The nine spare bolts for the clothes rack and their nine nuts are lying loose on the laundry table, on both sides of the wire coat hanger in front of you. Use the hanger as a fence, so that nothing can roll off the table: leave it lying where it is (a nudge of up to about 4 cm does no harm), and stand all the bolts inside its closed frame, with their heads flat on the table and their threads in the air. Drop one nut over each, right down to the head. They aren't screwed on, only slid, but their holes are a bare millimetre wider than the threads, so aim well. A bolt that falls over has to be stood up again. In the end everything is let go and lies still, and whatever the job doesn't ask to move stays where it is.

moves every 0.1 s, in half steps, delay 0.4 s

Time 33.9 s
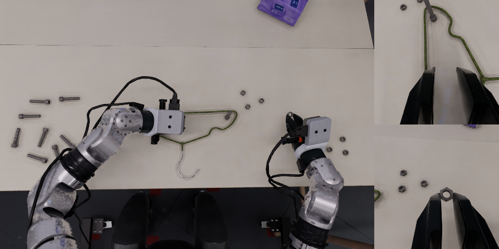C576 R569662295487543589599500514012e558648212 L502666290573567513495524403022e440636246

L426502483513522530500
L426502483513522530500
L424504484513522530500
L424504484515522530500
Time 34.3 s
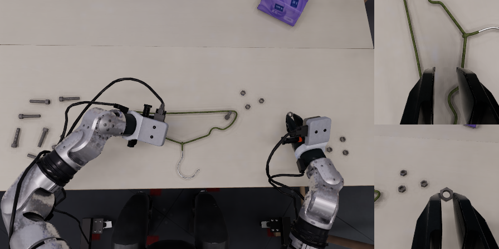C576 R569662295487543589599500514012e558648212 L489667286562578509476530407022e432630244

L424502484515522530500
L424502484515522530500
L424502484515522530500
L425502486515522532500
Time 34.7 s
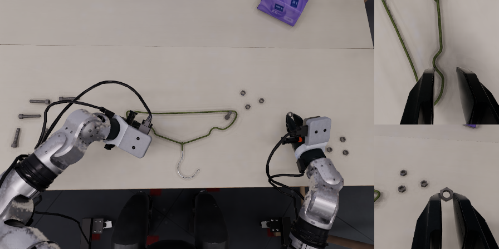C576 R569662295487543589599500514012e558648212 L477667283547588508458530415022e426624240

L425500486515520532500
L425500486515520530500
L423502486515520530500
L423502488515522530500
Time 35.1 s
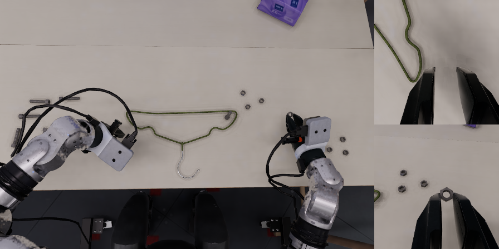C576 R569662295487543589599500514012e558648212 L464668279532594510441528424022e421618236

L423500488515522532500
L423500488515522532500
L423500486515522532500
L446498492511514520500
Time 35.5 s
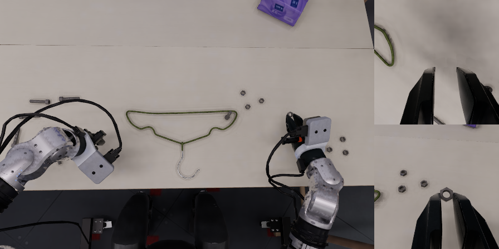C576 R569662295487543589599500514012e558648212 L451669276515598515426521436022e418611231

L451500496511512518500
L453502495509510519500
L444502493510510523500
L461500498508506515500
